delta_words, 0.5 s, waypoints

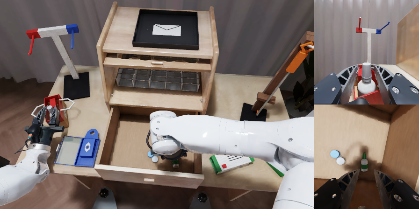R 71 738 257, 16 98 10, 98 -17 7, 38. L -450 708 453, 0 -11 99, 100 0 0, 39. Camera 821, 0 83 56, 100 0 0

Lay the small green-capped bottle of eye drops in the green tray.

R right 1 down 52 away 1 ccw 1 open 1 L right 0 tipaway 0 open 1
